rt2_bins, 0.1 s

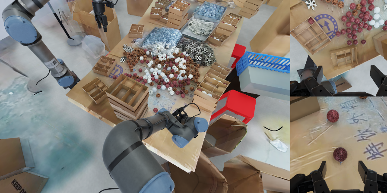R 404 -489 81, 5 49 -87, 100 -8 0, 62. L 393 252 443, -22 -18 -96, -7 -98 20, 88. Camera 34 -604 987, 34 38 -86, 75 -67 0

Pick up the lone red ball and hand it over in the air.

0 128 133 119 128 128 128 74 128 128 128 128 128 128 0
